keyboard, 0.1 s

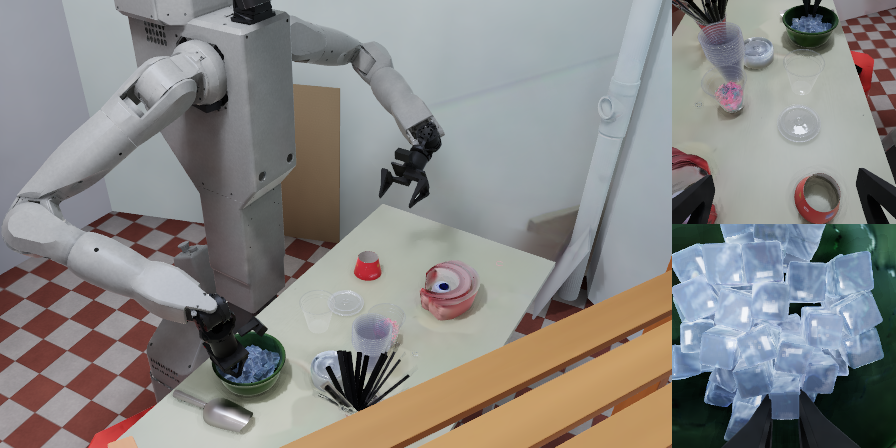R -237 1123 1026, 15 98 11, 62 -1 -78, 16. L 165 920 1466, -47 51 -72, -84 0 55, 89. Camera 1175, 0 56 83, 100 0 0

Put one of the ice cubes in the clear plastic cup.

R> r2 x4
